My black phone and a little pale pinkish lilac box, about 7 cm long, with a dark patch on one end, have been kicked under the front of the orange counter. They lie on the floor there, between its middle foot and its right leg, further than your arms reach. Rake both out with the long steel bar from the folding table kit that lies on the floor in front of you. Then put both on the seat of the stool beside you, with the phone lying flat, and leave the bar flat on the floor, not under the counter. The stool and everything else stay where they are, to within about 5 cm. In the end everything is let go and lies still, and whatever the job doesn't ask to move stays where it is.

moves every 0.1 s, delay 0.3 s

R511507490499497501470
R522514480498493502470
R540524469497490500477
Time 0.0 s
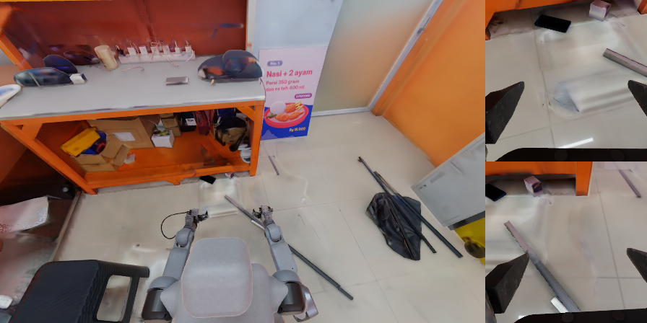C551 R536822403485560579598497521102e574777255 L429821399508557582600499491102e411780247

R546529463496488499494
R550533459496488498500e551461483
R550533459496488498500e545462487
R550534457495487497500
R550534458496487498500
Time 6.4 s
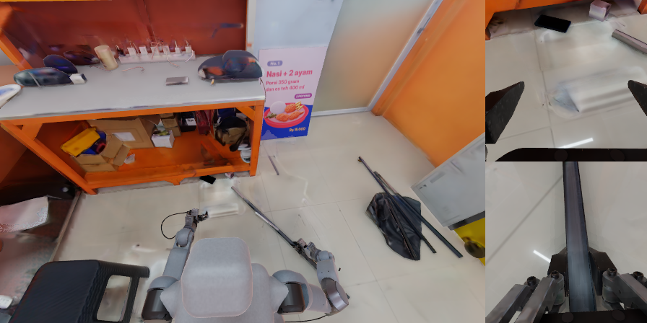C551 R597878356454573550574500567021e600761261 L429821399508557582600499491102e411780247

R492499513500503501490
R495499505
hold
hold
hold
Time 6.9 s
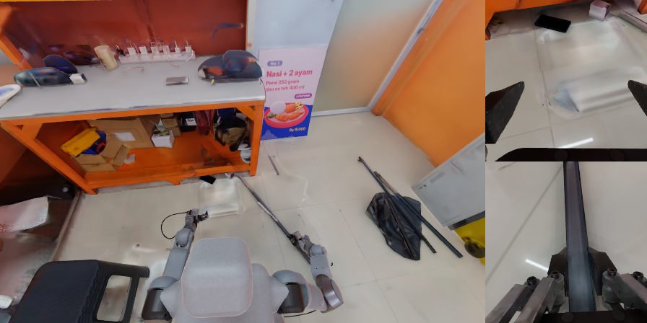C551 R594877369461573556582500557021e597764264 L429821399508557582600499491102e411780247

hold
R496500504
R492499509 L500500500500500502500
R485499518500501499490
R479499524 Le485496502
R469498533 Le481495503
R464498538500501500490
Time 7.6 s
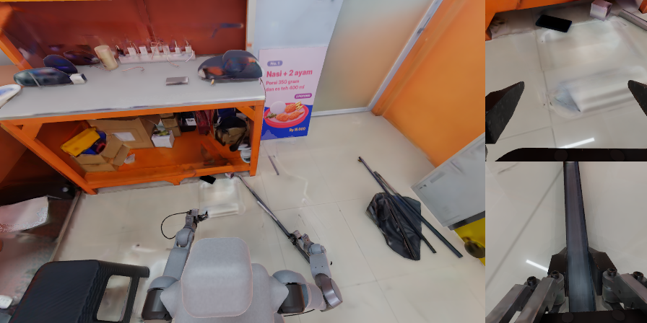C551 R592877371461573556582500557021e596764265 L428821399507557582600500491102e411780247

R458498544
R455499545
R453499545 Le484495503
R453499543 Le482494503
R451499539
